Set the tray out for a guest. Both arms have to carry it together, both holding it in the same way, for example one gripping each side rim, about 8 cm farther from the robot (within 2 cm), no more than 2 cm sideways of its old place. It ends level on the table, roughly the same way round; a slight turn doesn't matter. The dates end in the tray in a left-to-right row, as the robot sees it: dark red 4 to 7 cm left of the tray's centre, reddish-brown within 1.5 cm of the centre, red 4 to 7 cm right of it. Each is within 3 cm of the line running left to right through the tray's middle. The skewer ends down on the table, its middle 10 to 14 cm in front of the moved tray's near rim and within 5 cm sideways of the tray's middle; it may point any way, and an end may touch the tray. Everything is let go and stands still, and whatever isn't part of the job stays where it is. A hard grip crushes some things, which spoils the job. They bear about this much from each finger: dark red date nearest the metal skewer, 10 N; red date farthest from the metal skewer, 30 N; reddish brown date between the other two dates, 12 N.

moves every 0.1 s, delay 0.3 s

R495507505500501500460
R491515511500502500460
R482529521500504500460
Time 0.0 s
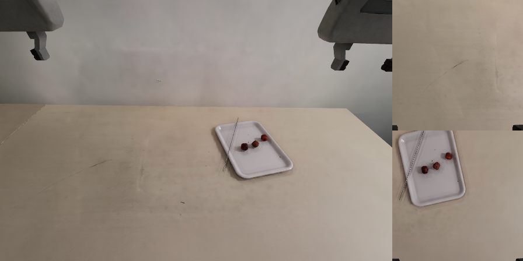C540 R575529330499600499600501501079e576443217 L423528330502600503600498505079e425446212

R478536527500505500482
R474542532500505500500
R472544534500506500500
R472545535500506500500
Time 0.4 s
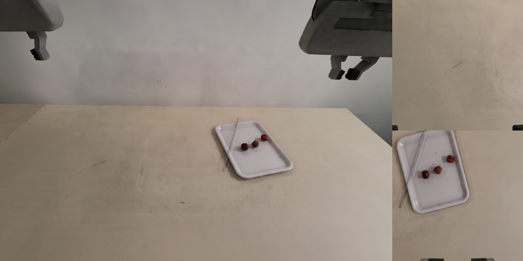C540 R569539337499600500600501496018e575440230 L423528330502600503600498505079e425446212

R471545535500506500500
R472544535500507500500
R472545534500506499500
R472546534500506499500
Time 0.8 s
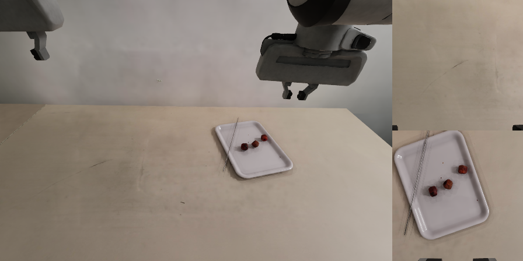C540 R557558351499600499599501487021e572438258 L423528330502600503600498505079e425446212

R472545535501506499500
R474547534501506499500
R475548532500507499500
R482547524500506500500
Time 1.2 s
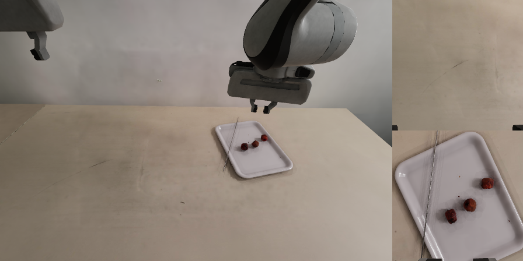C540 R545578365499600500597501478021e569446285 L423528330502600503600498505079e425446212

R488544518500505500500
R496533508500504499500
R498523504
R499509502
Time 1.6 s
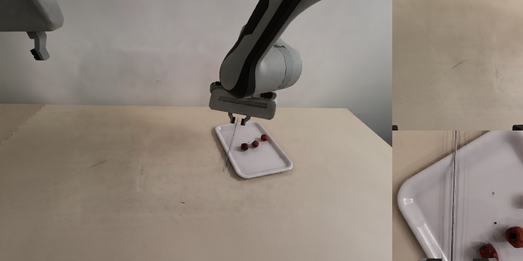C540 R537597374499600499595500469021e564458303 L423528330502600503600498505079e425446212

R500502501
hold
hold
hold
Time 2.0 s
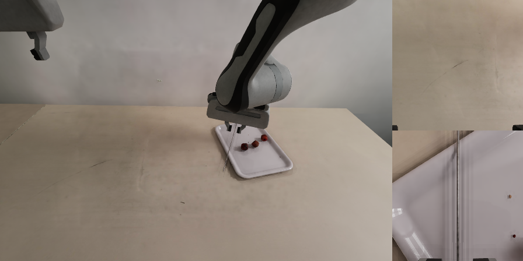C540 R537603375500600499594500467021e562464309 L423528330502600503600498505079e425446212

R500507500
R500515501
R499520501
R499520502
R500513501
R500510501
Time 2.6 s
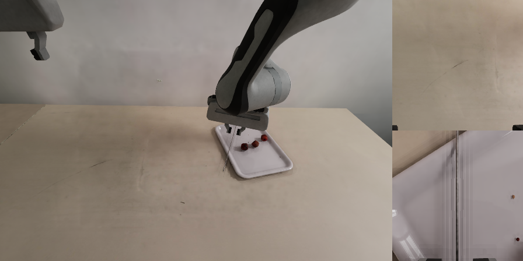C540 R537608375500600499594499467021e561466311 L423528330502600503600498505079e425446212

R500505501501499500479
R500503501501499500479
R501501501500500500494
R501501500
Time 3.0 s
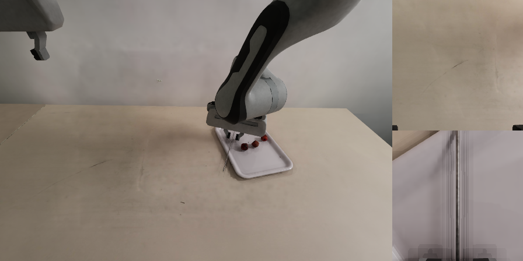C540 R536612375500600500595500468007e560469313 L423528330502600503600498505079e425446212

R500492500
R499483500
R500473499
R501470498
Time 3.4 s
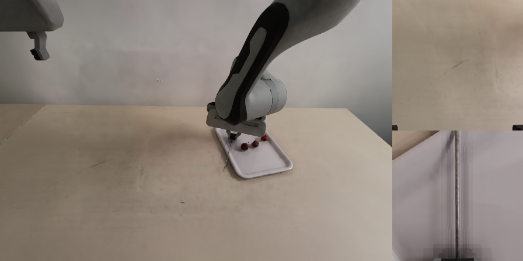C540 R536612375500600500595500468002e560468312 L423528330502600503600498505079e425446212

R501483498
R500495499
R500503499
hold
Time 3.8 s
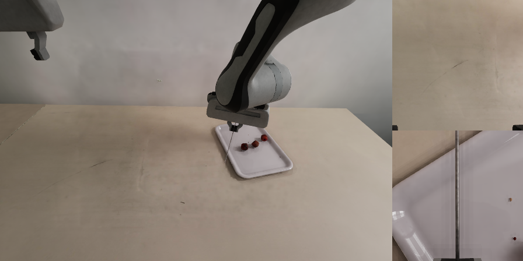C540 R536601376501600500595499468002e561463308 L423528330502600503600498505079e425446212

hold
hold
hold
R504499491500505500498
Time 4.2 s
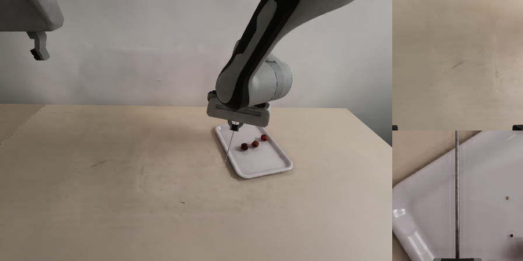C540 R536602375501600500595499468002e562463308 L423528330502600503600498505079e425446212

R507498482500510500498
R514495465501518500498
R518494454501525500498
R522496444501529500498
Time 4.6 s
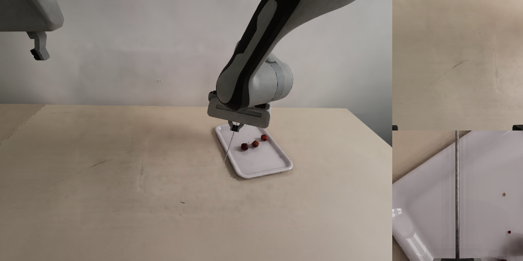C540 R538602372500600499592500461002e562461305 L423528330502600503600498505079e425446212

R523499441500531500498
R524501441500531499498
R523502442501531499498
R519505449501529500498
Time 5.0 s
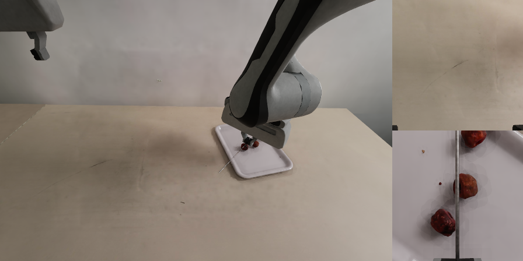C540 R547601351500600499567500426002e562454298 L423528330502600503600498505079e425446212

R517508455501527500498
R511519473501516500498
R506529484501506500498
R501528495
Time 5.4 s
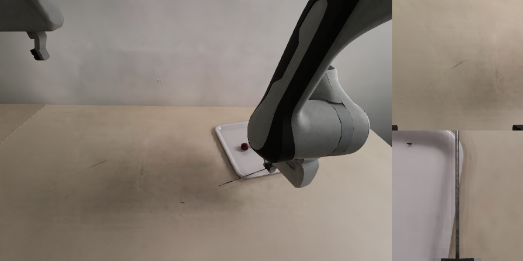C540 R556603329500600499528499404002e562453296 L423528330502600503600498505079e425446212

R501519500
R499507502
R499505500
R500505500
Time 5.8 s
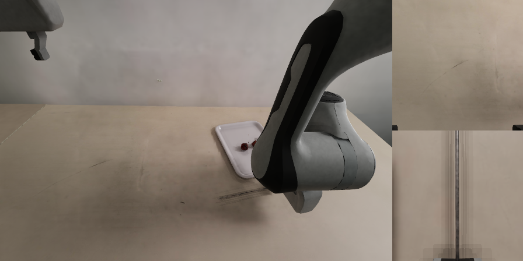C540 R558613325501600500522500403002e563459305 L423528330502600503600498505079e425446212

R499505500
R499503500
hold
hold
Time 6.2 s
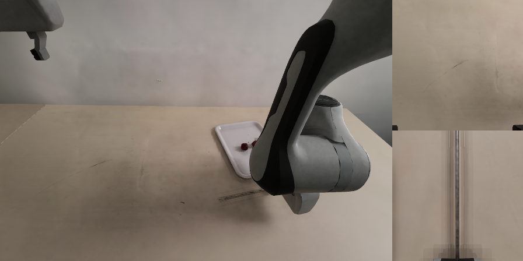C540 R557615325501600500523500403002e563461307 L423528330502600503600498505079e425446212

hold
R500499500 L508506504500500500460
R500497500 L516511507500499500460
R500497500500500500518 L530521514500498500473
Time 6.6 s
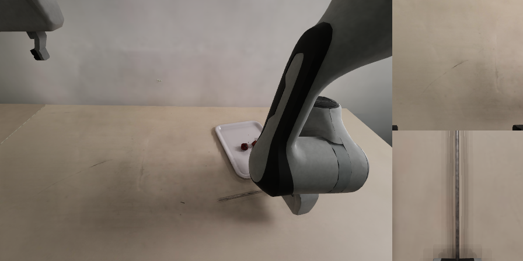C540 R557615325500600500523500403002e563462307 L423528330502600503600498505079e425446213

R500497499499500500518 L537526518500498500495
R500492499499499500515 L545531522499498500509
R500486500 L547532524499497500500
R501479500500491500500 L548533525500497500500
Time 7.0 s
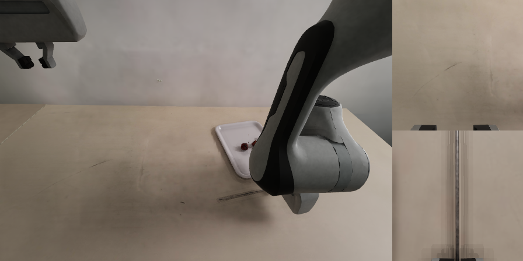C540 R557614325500600500523500403021e563460305 L434535335501600503600499507035e425443222

R501478499500483500500 L547533524500497500500
R504480505500478500515 L547533523
R507482510500476500515 L548532524499497500500
R511489518500474499509 L548532525499497501500
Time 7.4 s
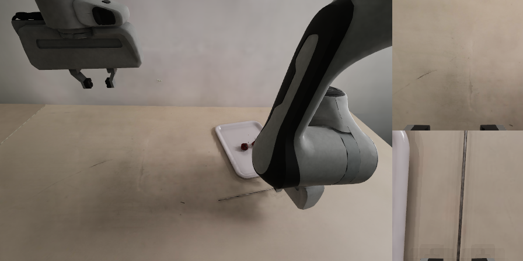C540 R557607325500600500536500407019e564455300 L454549344501600502599499511034e429440243

R512495521500473499500 L547532525500497501500
R514500525499473500500 L547533525
R515501527499473500500 L547534524500497500500
R516501529500474500500 L547533524499497500500
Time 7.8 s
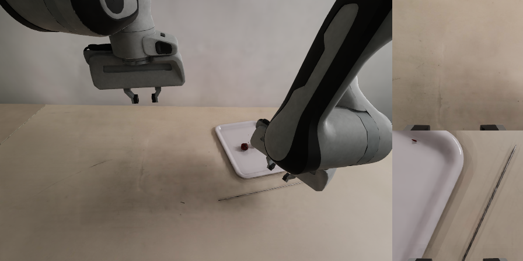C540 R560602331500600500569500428034e568450294 L475563353501600501599499514034e434443267

R513501528500473500500 L547532525499497501500
R512502527500473500500 L547532525
R514501528499473500500 L548533524500498501500
R514502527499474500500 L546535523500497501500
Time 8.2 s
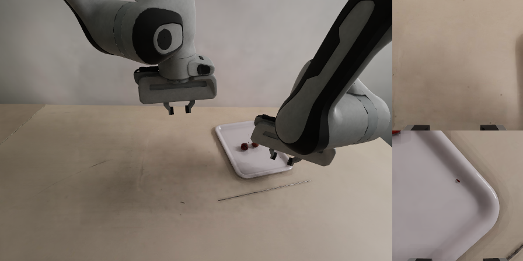C540 R566602343500600500593500462034e574452297 L495577362501600500598499518034e441453288

R512501527500475500500 L545537521500497501500
R511501523500478500500 L540535516500497501500
R508501518499482500500 L535533512
R505501513499487500500 L522523508
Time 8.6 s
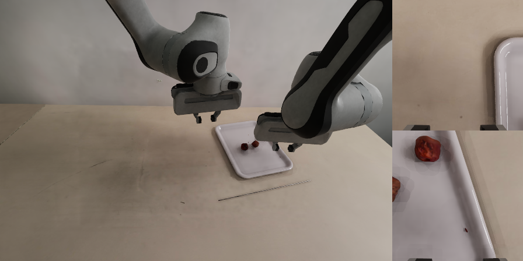C540 R572602355500600500600500501034e580455300 L515592370500600500598500522034e452467301

R504501510500491500500 L515516505500499500500
R502501504500495500500 L505506503
L501502502
hold
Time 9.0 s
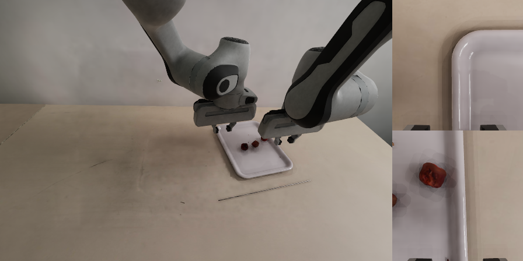C540 R575603361500600500598500522034e584457302 L526602373500600500597500524034e460479307

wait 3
R499508500 L499509501
R499517500 L500518501
R500524501 L500524501
R501524502 L501523501
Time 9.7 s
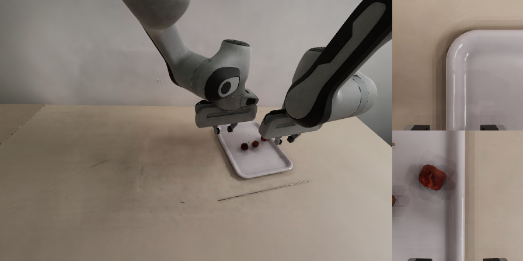C540 R575603361500600500597500524034e585458304 L526603373500600500597500524034e461481308

R501516502 L500515501
R500511501 L501510501
R500505500500501500485 L501504501500500500485
R500502500500501500485 L501502501500500500485
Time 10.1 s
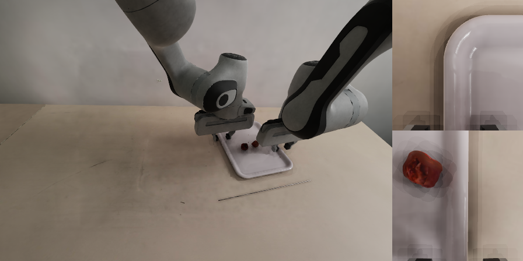C540 R576612361500600500597500524034e584463309 L526613373500600499597500524034e462486310

R500500501501500500492 L499501500500500501493
L499502499500500501495
R500500500500500500494 L499502500500500501491
R500500500500500500494 L499501499500500500491
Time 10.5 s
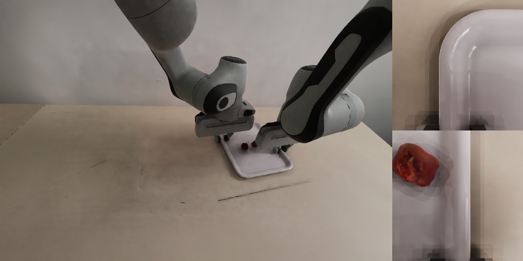C540 R575614361500600500597500523016e584465311 L526613374500600500597500524019e463487310

R500500500500500500494 L499501500500500500492
R500500500500500500504
hold
hold
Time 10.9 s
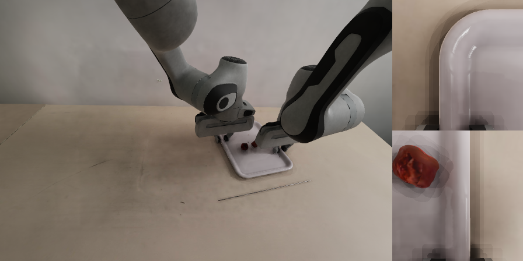C540 R575613361500600500597500523016e584465311 L526613374500600500597500524019e463487310

R500498500 L499499500
R500495500 L499496500
R500490503 L499490503
R500484506 L499485506
R500483511 L499484511
R500485514 L499486514
R500491517 L499492518
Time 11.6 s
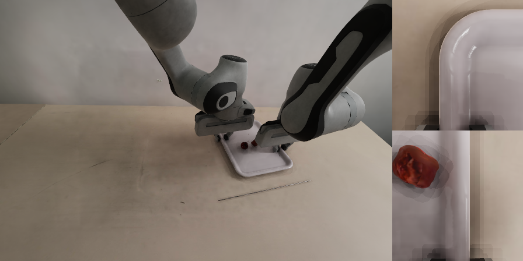C540 R575611362500600500597500523015e584464309 L526611375500600500597500524019e462486310

R501494518 L500495519
R501498520 L500499520
R500499521 L499500521
R500501520 L499502520
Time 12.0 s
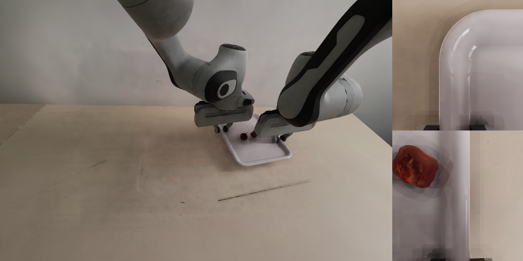C540 R575607369500600500597500523015e585462308 L526607381500600500597500524019e461487311

R500503519 L500503519
R501507516 L500507517
R500509515 L500510515
R500510510 L500511510
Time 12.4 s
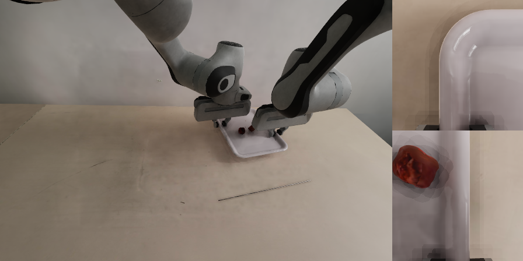C540 R574608377500600500597500523015e585466311 L525608389500600500597500524019e461492314

R501510507 L500510507
R501506503 L500506504
R501504502 L500503503
R501501501500500500519 L500501501500500500516
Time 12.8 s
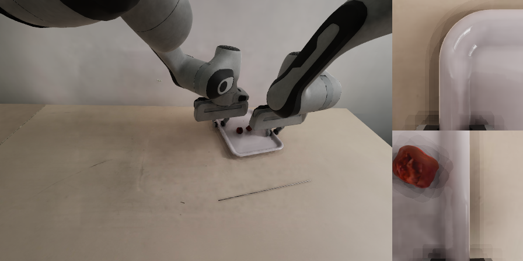C540 R574612381500600499597500523015e586470314 L525613393500600500597500524019e462498315

R501500501500500500519 L500501501500500500516
R501500501500500500514 L501500501500500500513
R500500500 L500500500500500500500
hold
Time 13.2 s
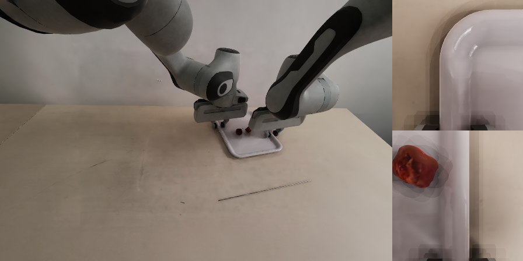C540 R575613381500600500597500523035e586471315 L524613394499600499597501524035e462499316

hold
hold
R500491500 L499491500
R500481500 L499482499
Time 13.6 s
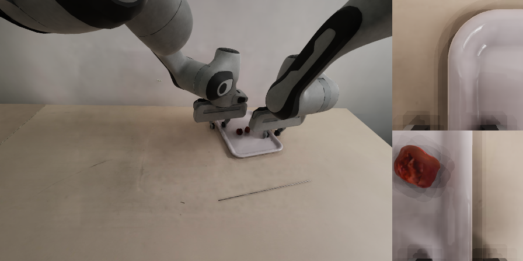C540 R575613381500600500597500523034e586471315 L525613394499600499597501524034e462499316

R498473499500490500500 L493471495
R497472499500479500500 L486467490
R488484500500473500508 L474465483
R480494501499470500508 L467463479
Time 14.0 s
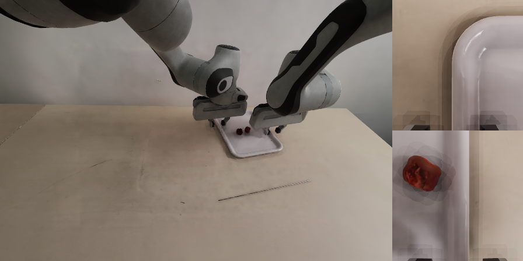C540 R574607381500600500596500529034e586468313 L523608393498600500597502524034e460493314

R471500501499468500506 L463459475
R470500503500467500500 L463458474
R471500504500467500500 L464459475
R470501503500467500500 L464460475
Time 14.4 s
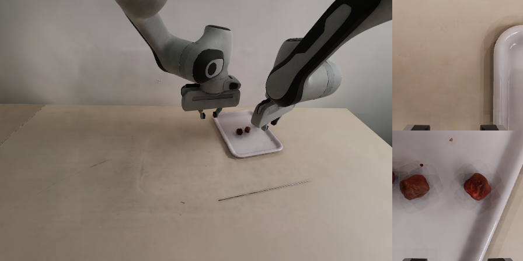C540 R566603382500600499573500568041e586465310 L510593386497600499597503524034e453476308

R473501504500471500500 L468464478
R477501503500474500500 L472467480
R484501503500481500500 L482477486
R489500502500488500500 L487484490
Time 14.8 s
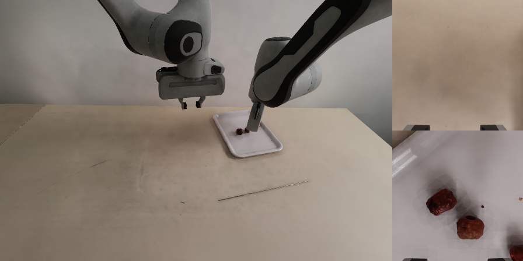C540 R553603383500600500532500595041e585467312 L494577376498600499597503524034e444459297

R497500501500494500500 L496493495
L500496498
L502497500
L502497501
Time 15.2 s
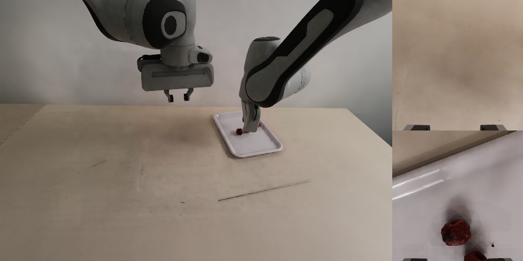C540 R548603383500600500512500599041e585469314 L488571372498600499597502524034e439453289

L502498501
L502498500
hold
hold
